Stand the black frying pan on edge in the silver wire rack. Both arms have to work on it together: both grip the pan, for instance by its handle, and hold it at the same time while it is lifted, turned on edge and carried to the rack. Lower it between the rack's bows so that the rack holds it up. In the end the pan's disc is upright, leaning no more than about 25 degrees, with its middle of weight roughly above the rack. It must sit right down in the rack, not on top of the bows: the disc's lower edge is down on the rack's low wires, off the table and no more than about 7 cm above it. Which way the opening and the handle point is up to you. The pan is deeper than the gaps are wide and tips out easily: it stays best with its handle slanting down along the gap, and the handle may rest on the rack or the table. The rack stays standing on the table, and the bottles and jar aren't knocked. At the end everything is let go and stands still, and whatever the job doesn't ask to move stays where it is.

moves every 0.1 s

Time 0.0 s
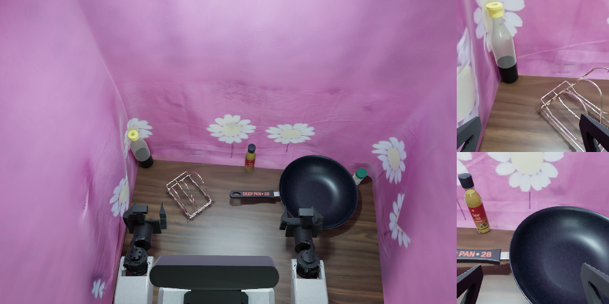C563 R559791343504538592600499497089e549775184 L431786344499537593600502500089e437776186

R498504498500498497464 L515500502502504500460
R496511496499497494464 L531500503504509499460
R494514496499496493477 L540501504504512499468
R496517494499496492500 L538503504503511500489
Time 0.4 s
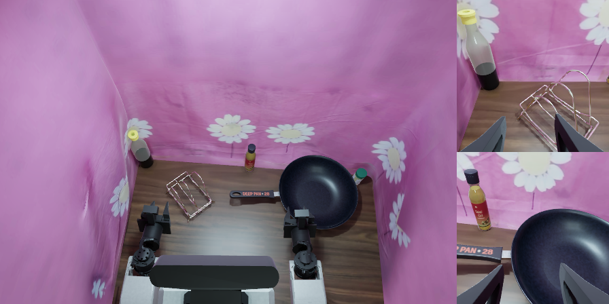C563 R556792342502537593600491501051e552775183 L443786345509533594600500490044e436776186

R496517494500496492500 L537502505503510500500
R497512496500498495500 L525500504502507500500
R498512497500498495500 L527501503501508500500
R496512497501497493500 L531502503502509501500
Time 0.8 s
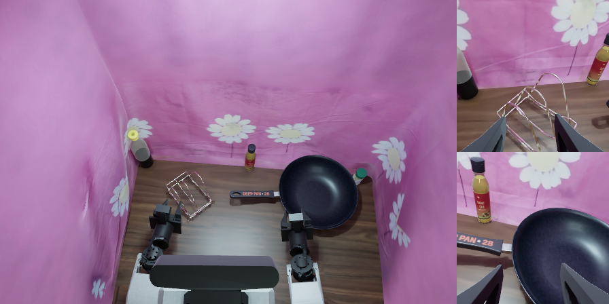C563 R554796341501535594598482505052e555774182 L454786346519530593598500480044e435776187

R495515496501496492500 L537502504502510501500
R499513496500498494500 L527502503501507501500
R498512497500498494500 L525502504501507501500
R496512497501497493500 L531503504500509501500
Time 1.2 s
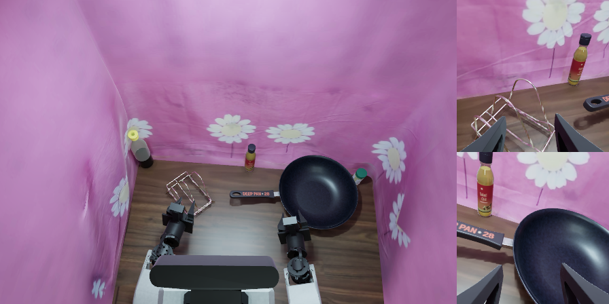C563 R553799340501533594596473509052e559773181 L466786348528529591595501470044e434778191

R495514497502496492500 L538504504500510501500
R499513497501498494500 L526501503500507501500
R498512497501498494500 L524502502500507502500
R496512498503497493500 L530504502499508503500
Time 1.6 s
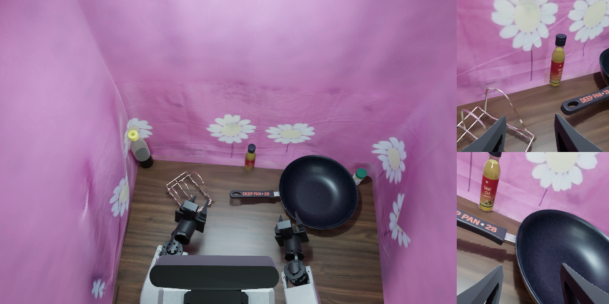C563 R551803340500530596592463512052e562773180 L478787349537530588592502461044e433779195

R495514498503496492500 L539506503499510503500
R499514497501498494500 L529503503499508501500
R498511498502498493500 L525503503499507502500
R496511499503497492500 L530504502499508503500
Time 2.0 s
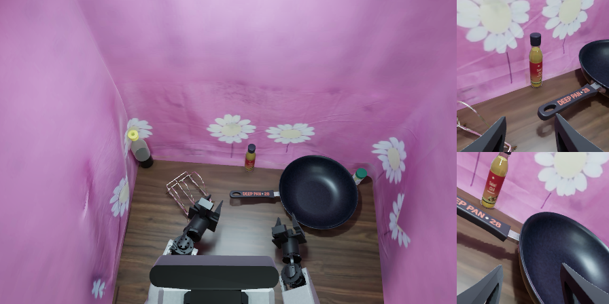C563 R549806339498526597588454514052e565772180 L490788349546532583587503451044e433781201

R494513499504496491500 L539506502498510504500
R499512499502498494500 L528504502499507502500
R498511501502498494500 L524504503499506503500
R496510502504497492500 L529506502498508505500
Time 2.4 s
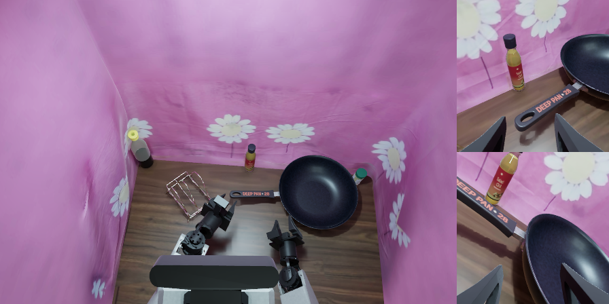C563 R547810339497521598582444515052e568772181 L503789350552536577581505442044e433783208

R494510502505496491500 L539508500497511505500
R498511501502498494500 L525502502500507503500
R498510501502498494500 L522504502500506504500
R496510502504497492500 L528508500498508506500
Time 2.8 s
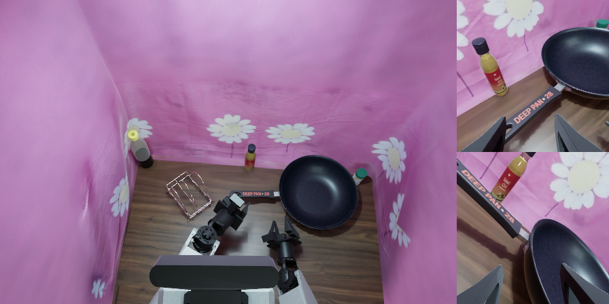C563 R545813339494517598575435515052e570773183 L514791349558541570574508434044e434785215

R494510503505497490500 L539511498496511506500
R498510502503498493500 L526504502499508504500
R496509503503498493500 L523505503500507505500
R495510504505497491500 L529510500499509507500
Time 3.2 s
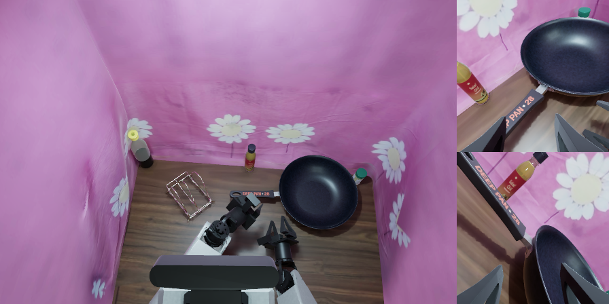C563 R543816340492511599566426514052e572773186 L526794349563547562565511425044e434785225

R493511506505497491500 L537513496497512508500
R494512506504498491500 L535509498498512509500
R495510507505498490500 L533509501500512509500
R494509507504498491500 L528509501500510508500
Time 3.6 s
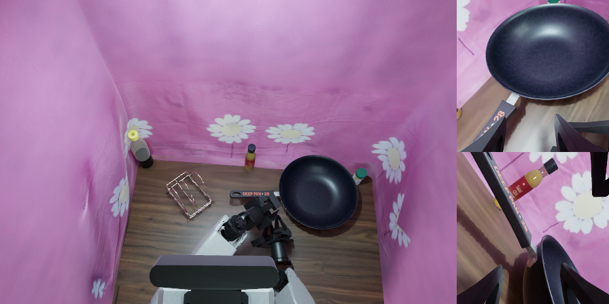C563 R539819342489506599555417511052e573775190 L541798347566556550551516415044e436786237

R495509508504498491500 L528512498500511509500
R494508510504498490500 L530513495501513511500
R495508508503499493500 L524512496500511509500
R495506510503500493500 L521510500502511509500e509496525
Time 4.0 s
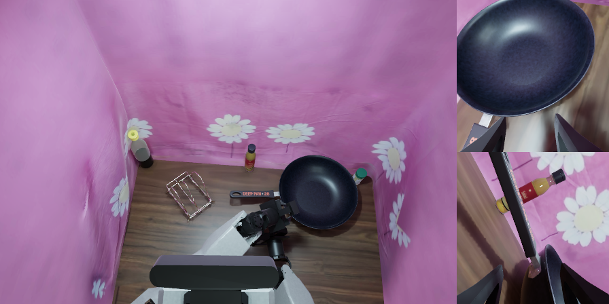C563 R537821345487502599545411507052e573777195 L552803344566564539534521408044e438784250

R493507511504500491500 L523514498503513511500e510495528
R490508513503501490500 L529519490503516512500
R492506515503501490500 L529516488503517511500
R492504516502502492500 L520515495506515511500
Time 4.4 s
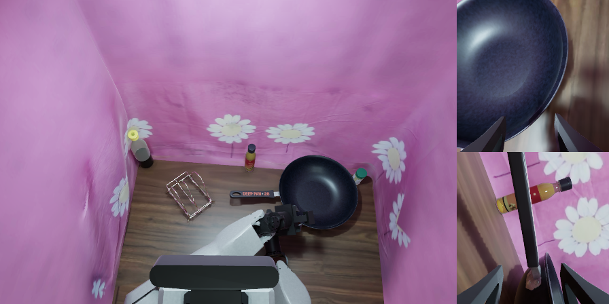C563 R534823349487499599531405504052e572779201 L563809338563572528510529405044e441782260

R492503514502502494500 L513515498506513511500
R494502510501502496500 L508510499504509507500
R494502508500502497500 L506509497503508506500e506497508
R496503507500502497500 L506510495503508505500e506498505
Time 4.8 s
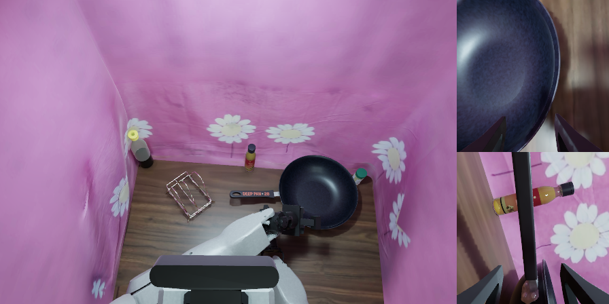C563 R532823353489498599525403501052e570780205 L567812338559577526494535407044e442779268

R495503507500502497500 L507512492503508505500
R495502507500502497500 L505511492502507505500
R496502506 L502506498502505504500
R497502505500501499500 L502505500502504503500
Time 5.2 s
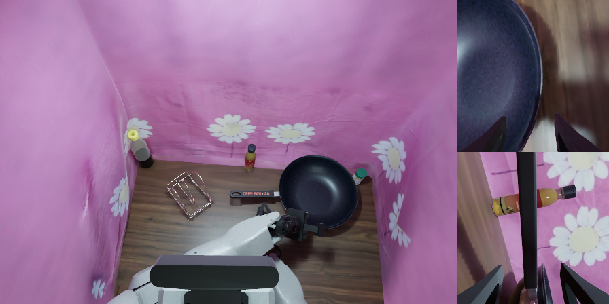C563 R531823356490498599522402500052e569781207 L570815335557579523485537408044e444778270

R497503504499501498500 L502507498503505503500
R497503504499502498500 L502509495502506504500
R496502504 L501508495502505503500e503500500
R497502503 L499504500501503502500e503501498
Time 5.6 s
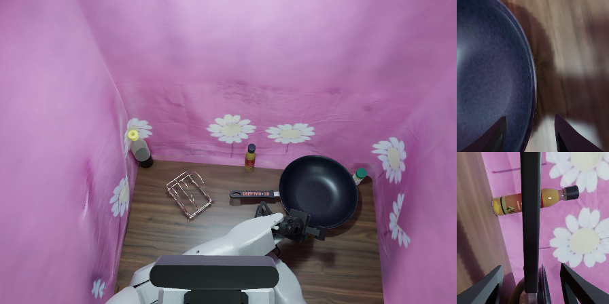C563 R530823357491499600520402500052e568782208 L571817334556580522478540411044e444778272

R498502501 L499503499
R500502500 L499505496
R500503500 L498505498
R500502500 L498505498
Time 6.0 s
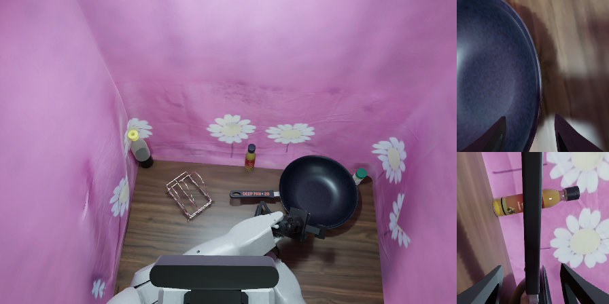C563 R530824357492499600520402501052e567782208 L571817335556580522478540411044e445778272

L498504498
L499502498
hold
hold
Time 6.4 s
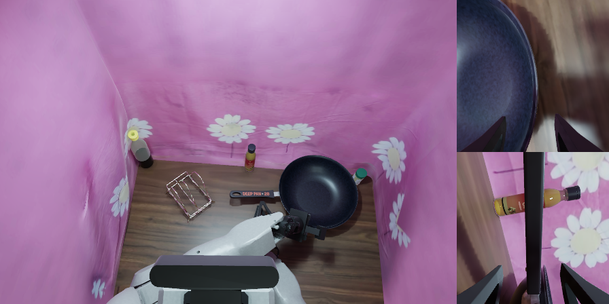C563 R530824357492499600520402501052e567782209 L571817334555580521477540411044e445778272

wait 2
R500500509 L503508502500502500500
R499500518 L505516504500504501500
R499499516 L503514504
R499497515 L506508504
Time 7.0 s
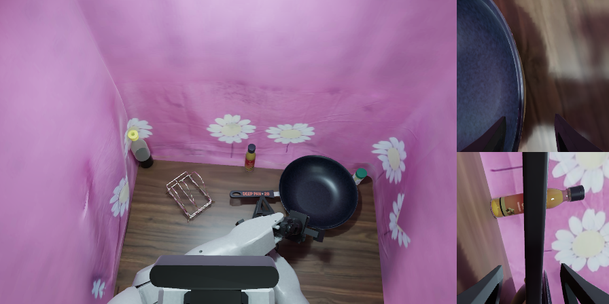C563 R530824363492499600519402500052e566783213 L571824334554582518473538412044e446778272

R499500513500501500500 L510506504
R498501512 L511507505
R498501510 L508506504
R499499510 L506505504
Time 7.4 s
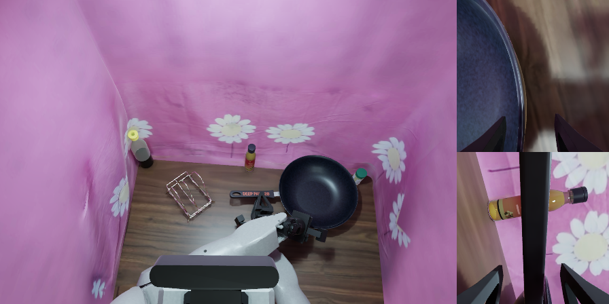C563 R529824366493499600519402500052e565784216 L574827335554582518472538412044e449777272

R500500506 L504502503
R500501505 L504502503
R500501506 L505502503
R499501507 L506504503
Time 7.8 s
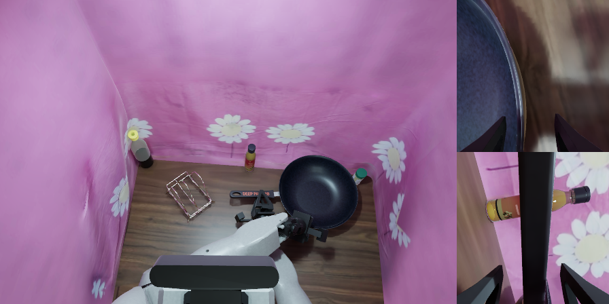C563 R529824369493499600519402501052e564784218 L575829335554582518472538412044e451777272

R499499507 L506502503
R499499504500500500460 L504500503501500499460e500497506
R499501501500500500460 L503498502501500499460e498497507
R499502500500500500460 L500497504501500500469
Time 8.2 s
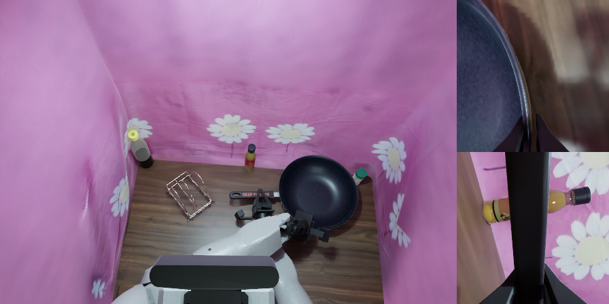C563 R529824370493499600518402500018e564784220 L577829335555581519472539412008e452777273

R499501499500500500481 L500498502500500500489
R501500500500500501483 L500498503500499499495
R501501500500500501483 L501498503501498499495
R501501500499500501483 L501498503501499499495
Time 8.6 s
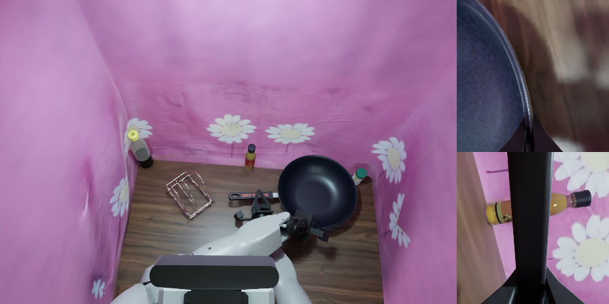C563 R528824370492499600518402500017e564784219 L577829336555581518472539412005e452776274

L501499502
hold
R502502500
R502501500
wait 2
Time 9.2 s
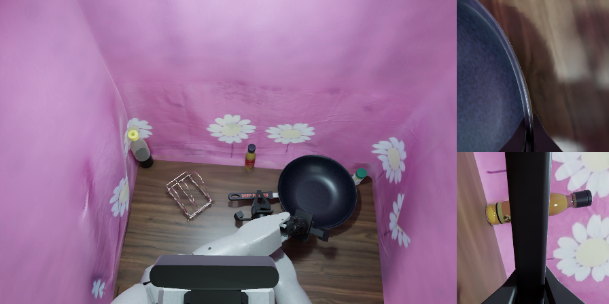C563 R528824370492499600519402501017e564784219 L577829336555581519472539412005e452776274

hold
hold
R499491499500500499490 L499487500499499499495
R498481498499499497490 L499475499499498498495
R494476495499497493490 L498463499498497493495
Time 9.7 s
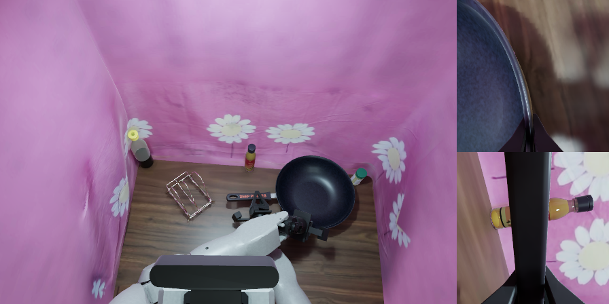C563 R525823368490505599518402506017e565784218 L575826335556581518474537411005e450777273

R495474493501496489490 L499456500499496489495
R498474492502496487490 L500453499498495488495
R500481495503498491490 L500470499499497493495
R498485494502497490490 L497470499498496491495
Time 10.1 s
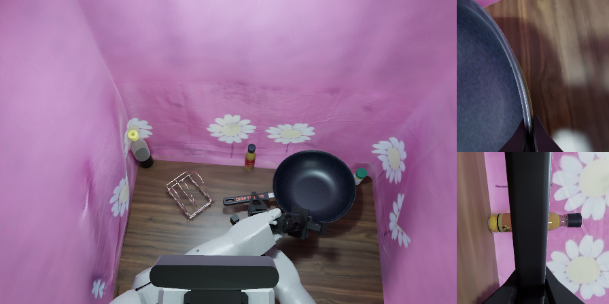C563 R523818365485509598506401510017e573782215 L574813335564574519484537408005e445778270

R496484492501495487490 L495464498497495488495
R495484491500495487490 L494461500497494487495
R499485491501495486490 L495463497497495487495
R499485491500495484490 L493461497496495485495
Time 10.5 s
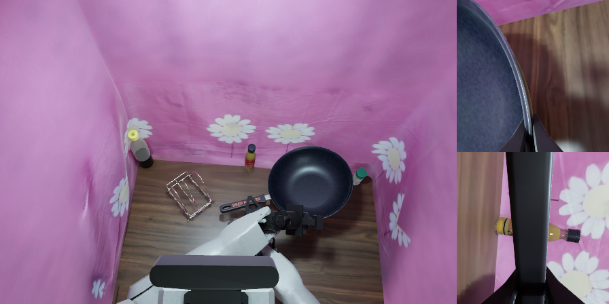C563 R519816360479519596488402516017e580780214 L571801335574564520498532405005e442781263

R499485494502496487490 L493465499498495488495
R500484494502496488490 L492467498499496488495
R500484494501496486490 L489464498497496486495
R498483494502495486490 L489463499498495487495
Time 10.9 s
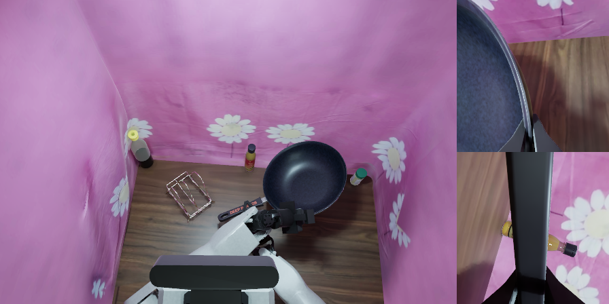C563 R516815355475528593471407520017e587777215 L567790335582552523510527404005e440783255

R499482496503496487490 L488464499498496487495
R498481496502496486490 L485463498497496486495
R497480497503496487490 L484463499498496487495
R496479498504495488490 L482464499499496487495
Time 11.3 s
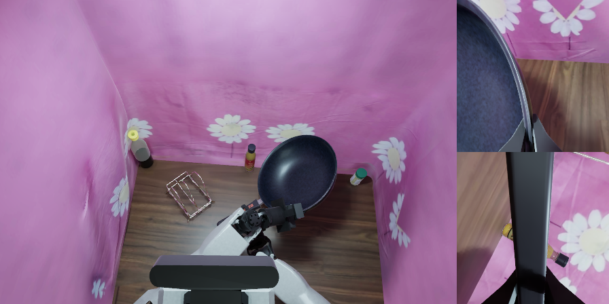C563 R513812350474536589454414522017e593775217 L561779336588540527521520404005e439785246

R495481498503496487490 L480465498498496487495
R494480499503495487490 L479465499499496487496
R493480499504495488490 L477465498500496487496
R494481500504496487490 L475467497499496486496
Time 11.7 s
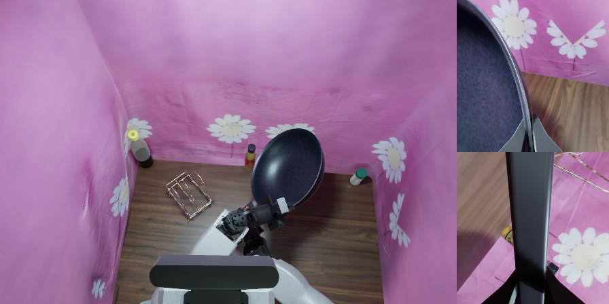C563 R510810346474544586439423521017e597774220 L552768337591526532530512405004e437786238

R492480499503495487490 L473466498499496486496
R495483503504497492490 L483476497500498491496
R496483504505497492490 L483477496501498491496
R495483503504496489490 L477473498500497488496
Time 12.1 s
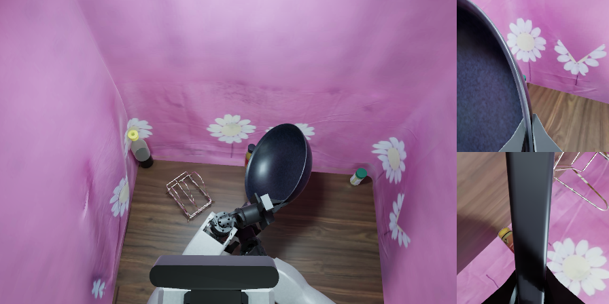C563 R506808343475550583428433519017e598773223 L543761338592515537537505407004e436786231

R490481501504494488490 L471470498500496486496
R491482502504494488490 L471472497500496487496
R492482502504494488490 L471473496500496486496
R492481503504494489490 L471474497501495487496
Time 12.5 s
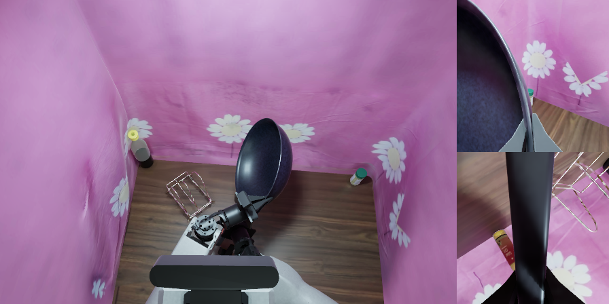C563 R501806340476556579417446513017e598773228 L530754339589501545545495411004e437785221

R492482503504493488490 L471475497501494487496
R492483502504493487490 L469475498501494486496
R493483504504493489490 L472477497501495487496
R494483504504493489490 L472478497501494487496
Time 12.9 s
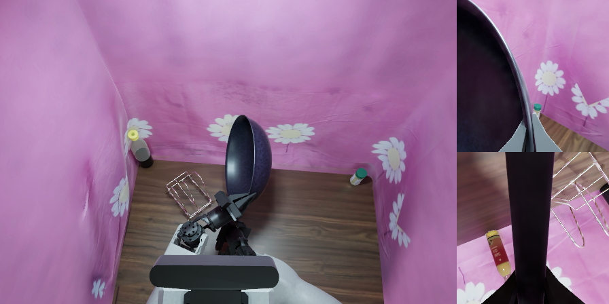C563 R498804337477562575408460505017e598774233 L518748340583489554553484416004e439784211

R494482504504492488490 L470478498500494486496
R494482506504493489490 L474479497501494488496e505496483
R494483506504492489490 L474481497501494488496e504496483
R495482506503492488490 L469481498501493486496
